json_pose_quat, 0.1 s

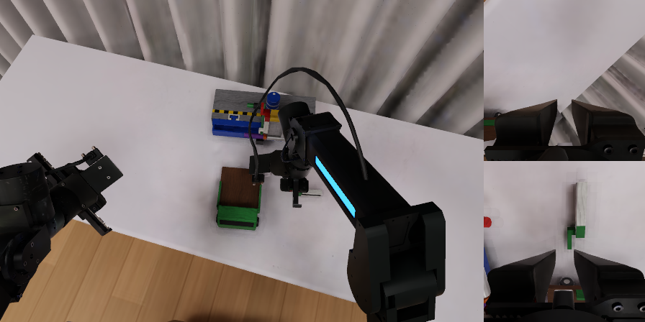R 423 -61 46, 2 0 -100, -99 -13 -2, 21. L 296 319 192, 68 8 -73, 50 68 54, 16. Camera 149 6 763, 38 7 -92, 20 -98 0
{"right": {"position": [0.423, -0.061, 0.046], "rotation": [0.008, -0.751, 0.660, -0.008], "gripper": 0.021}, "left": {"position": [0.296, 0.319, 0.192], "rotation": [0.323, 0.356, 0.859, 0.179], "gripper": 0.016}}

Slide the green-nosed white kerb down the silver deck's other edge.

{"right": {"position": [0.419, -0.061, 0.041], "rotation": [0.002, -0.753, 0.658, 0.001]}, "left": {"position": [0.300, 0.317, 0.200], "rotation": [0.339, 0.356, 0.851, 0.184], "gripper": 0.017}}
